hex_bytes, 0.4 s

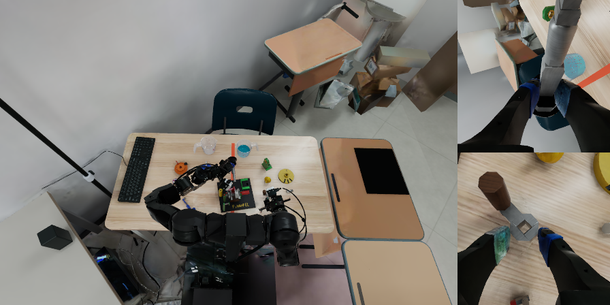R 248 1232 432, -7 73 68, 94 -18 29, 26. L 37 1038 519, 73 48 48, -44 88 -21, 14. Camera 1268, 2 87 50, 100 -2 0

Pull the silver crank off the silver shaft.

7D58348288017DC858FFF800800800800800800FFF
